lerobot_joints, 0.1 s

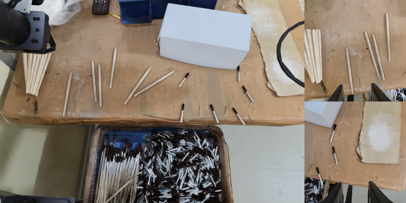R joints -1 74 67 -58 -5 -13, 300 -299 186, 42 9 -90, 22 -97 1, 29. L joints -10 86 80 -63 -3 -8, 334 258 191, 35 -2 -93, -3 -100 1, 30. Camera 59 10 553, 39 4 -92, 4 -100 -2
{"right_j1.pos": -1.0, "right_j2.pos": 74.1, "right_j3.pos": 67.3, "right_j4.pos": -58.2, "right_j5.pos": -5.4, "right_j6.pos": -12.7, "right_grip.pos": 29, "left_j1.pos": -10.2, "left_j2.pos": 86.3, "left_j3.pos": 80.2, "left_j4.pos": -63.3, "left_j5.pos": -2.6, "left_j6.pos": -8.1, "left_grip.pos": 31}

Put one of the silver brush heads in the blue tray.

{"right_j1.pos": 1.5, "right_j2.pos": 74.8, "right_j3.pos": 62.6, "right_j4.pos": -53.7, "right_j5.pos": -5.8, "right_j6.pos": -13.6, "right_grip.pos": 29, "left_j1.pos": -13.7, "left_j2.pos": 90.8, "left_j3.pos": 79.1, "left_j4.pos": -60.0, "left_j5.pos": -4.2, "left_j6.pos": -12.7, "left_grip.pos": 31}
